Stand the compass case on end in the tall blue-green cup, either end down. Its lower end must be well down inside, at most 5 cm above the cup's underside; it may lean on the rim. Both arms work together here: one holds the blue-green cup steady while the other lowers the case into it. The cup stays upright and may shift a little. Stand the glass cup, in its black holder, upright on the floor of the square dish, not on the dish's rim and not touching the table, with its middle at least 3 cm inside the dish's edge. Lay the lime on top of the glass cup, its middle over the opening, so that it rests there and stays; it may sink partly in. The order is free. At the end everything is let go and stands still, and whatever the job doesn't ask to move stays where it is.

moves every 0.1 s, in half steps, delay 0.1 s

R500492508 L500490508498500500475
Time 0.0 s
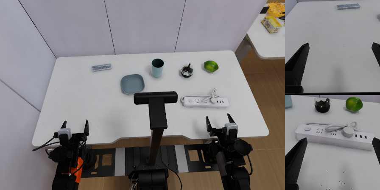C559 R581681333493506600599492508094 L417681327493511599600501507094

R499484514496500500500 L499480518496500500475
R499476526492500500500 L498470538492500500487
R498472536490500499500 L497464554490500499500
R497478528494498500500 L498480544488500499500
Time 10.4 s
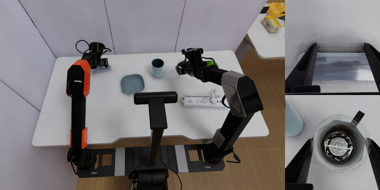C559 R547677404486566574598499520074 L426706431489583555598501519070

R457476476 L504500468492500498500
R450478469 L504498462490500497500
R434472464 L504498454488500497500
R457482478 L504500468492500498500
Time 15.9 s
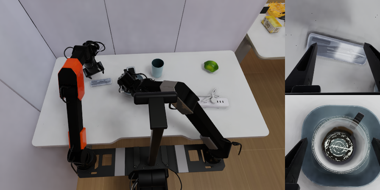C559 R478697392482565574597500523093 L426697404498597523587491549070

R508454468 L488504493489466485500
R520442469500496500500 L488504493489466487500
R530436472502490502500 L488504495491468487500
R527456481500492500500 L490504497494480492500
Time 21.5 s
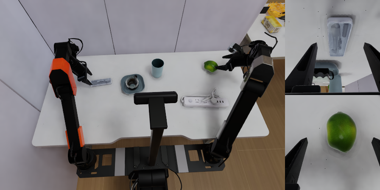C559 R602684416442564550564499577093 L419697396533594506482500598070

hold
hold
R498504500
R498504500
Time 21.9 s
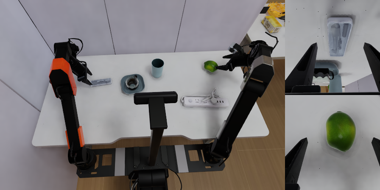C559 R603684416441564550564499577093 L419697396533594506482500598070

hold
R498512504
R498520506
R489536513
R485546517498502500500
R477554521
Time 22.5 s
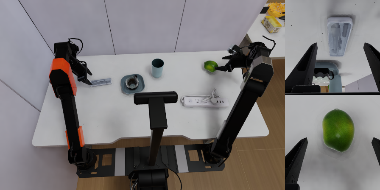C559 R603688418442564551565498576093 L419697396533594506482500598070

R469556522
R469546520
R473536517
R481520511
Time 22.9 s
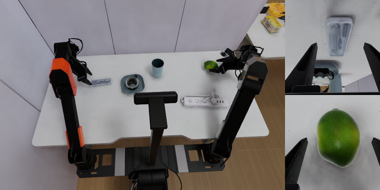C559 R599698422442564550565499576093 L419697396533594506482500598070

R488512507
R494506504498500500460
R494502502498500500460
R496500502500500500472
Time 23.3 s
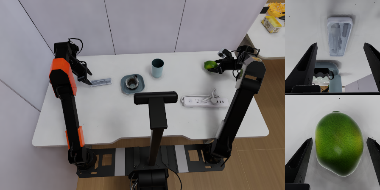C559 R598700423442564550565499576070 L419697396533594506482500598070

R496500502500500500488
R496500500500500500490
R496498500500500498490
R496500500500500500490
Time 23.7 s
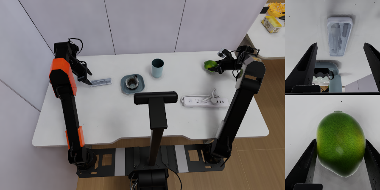C559 R597700424442564550565500576060 L419697396533594506482500598070

R496494500
R498488500
R498470498
R500454498
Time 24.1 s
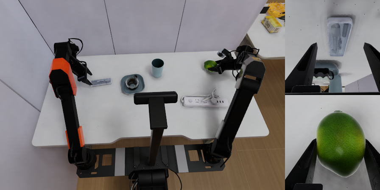C559 R597700423442565549565501576060 L419697396533594506482500598070

R500442498
R500438496
R502452496
R502464496
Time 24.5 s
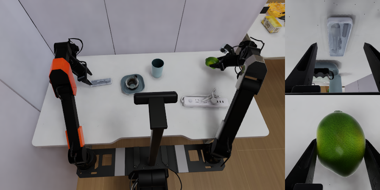C559 R596690422442565549565501576060 L419697396533594506482500598070

R504482498
R504490500
R502494500
R502496500
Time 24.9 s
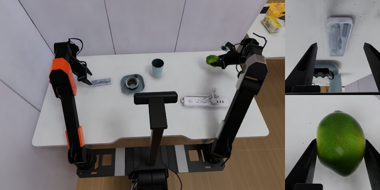C559 R596687422442565549565501576060 L419697396533594506482500598070

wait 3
R488494495500498498490 L500504500502500502500
R477490489 L502510500504500506500
R459480478500494500490 L504516498505502510500
R439476471500492500490 L506518496507502512500
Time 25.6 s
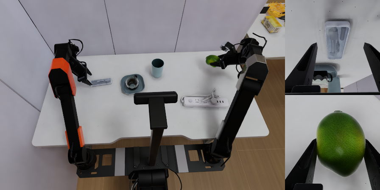C559 R594686420442565549564500577060 L418699397531595508481498598070

R453482479500494500490 L510512497506502508500
R451480477500494500490 L510510495504502506500
R445478473500494500490 L506514498504502506500
R434478466498492500490 L508520496502502506500
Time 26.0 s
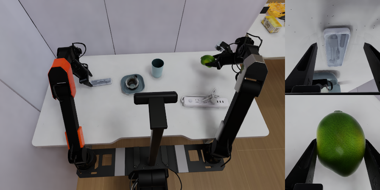C559 R584681416440565547561500579060 L418702397525596512481493598070

R453480478500494500490 L506512498
R455482480500494500490 L506510498
R447480475500494500490 L504510500
R434478468500492500490 L504514498
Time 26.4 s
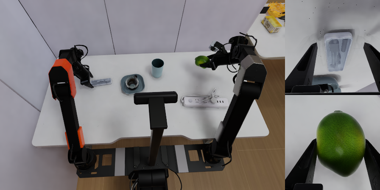C559 R574677411437565544558500582060 L418705397523596513481492598070

R453480478502494498490 L504510498
R455482478500494498490 L504506498500502500460
R447480473498494500490 L504506498500502500460
R434478468500490500490 L504506498500502500473
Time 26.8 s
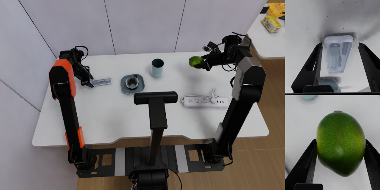C559 R564673406436565541554500584060 L418706397523596513481491598048

R455480478502494500490 L504506498500502500486
R455482480500494500490 L504504498500502500486
R443484475500494500490 L504504500498502500486
R429480470500490500490 L504504500
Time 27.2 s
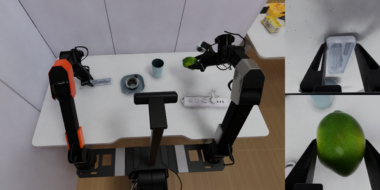C559 R554670402434565539551500586060 L418706397523596514481491598041

R455484478502492500490 L504506498
R455492486500494500490 L504506498
R439496485500494500490 L504504498
R425496480500490500490 L504502500
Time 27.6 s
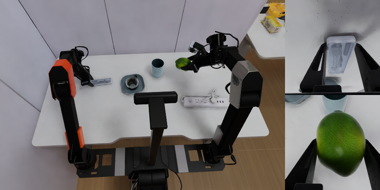C559 R544667398433565536547500588060 L418706397523596513482491598041

R425500484500490500490
R424508490500492500490
R422512492500492500490
R450512495500494500490
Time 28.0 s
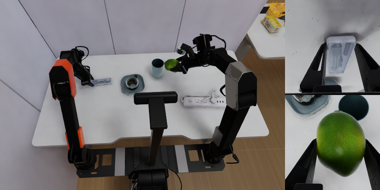C559 R529667395430564532542500591060 L419706397523596513482491598041

R450512495500494500490
R438514497500494498490
R422516494500490500490
R446514497498494500490
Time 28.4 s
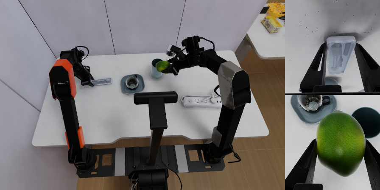C559 R518669394429564529538499593060 L419706397523596513482491598041

R448514497500494500490 L500498498
R436514499500494500490 L500494498
R422514496500492500490 L500488500
R448514497500494500490 L498488500
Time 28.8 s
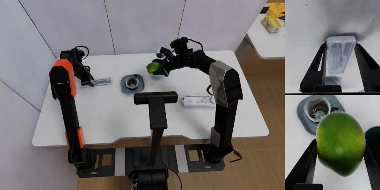C559 R506671394428564526534500594060 L419706397523596512482492598041

R448512497500494500490 L498480500
R436512497500494500490 L496468502
R422512494500492500490 L496460504
R446516495498494500490 L496468506506498502490
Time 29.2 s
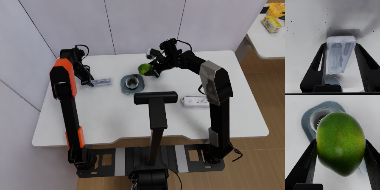C559 R495673393427564523530499596060 L419704396524597510483495598041

R450520497500494500490 L496464504506498502490
R444522497500494500490 L498458502
R442520497 L498456504
R456530496500496500490 L496464504
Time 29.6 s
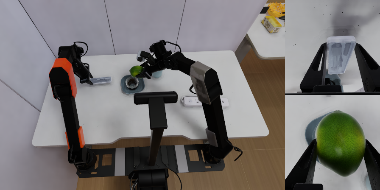C559 R484677392426564520526500597060 L419699396523597510483494598041

R470530498 L496472504
R478526499 L496478504
R482522499498498498490 L496482504
R490520497 L496486504
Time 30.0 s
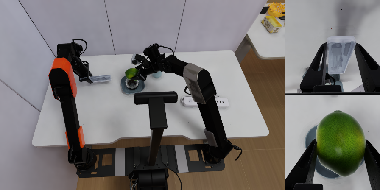C559 R479681392426564519524499597060 L419696396523597511483493598041

R494520500 L494486502
R498518500 L496488502
R498518500 L496488502
R498516498 L496488504
